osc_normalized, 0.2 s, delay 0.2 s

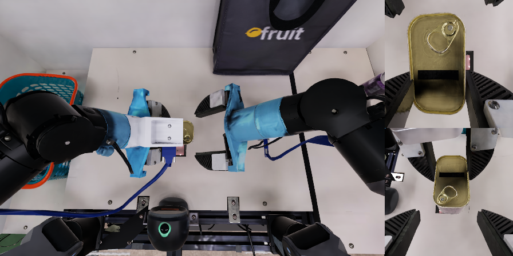R 237 -41 346, 6 63 -78, 100 1 9, 83. L 243 45 329, 20 -35 -91, -97 3 -23, 55. Camera 141 -25 731, 28 1 -96, 1 -100 -1

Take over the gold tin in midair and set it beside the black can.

[0.005, 0.044, -0.027, 0.000, 0.000, 0.000, -0.70, 0.000, 0.000, 0.000, 0.000, 0.000, 0.000, 0.70]
